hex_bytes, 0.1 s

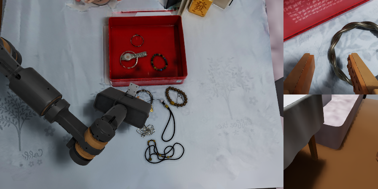R 14 667 -365, 83 38 40, 44 -2 -90, 72. L -5 727 192, 21 85 48, 92 0 -40, 25. Camera 762, 3 96 26, 100 -3 0

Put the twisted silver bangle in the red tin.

8008008008008008000077FC7FD846800800800A79
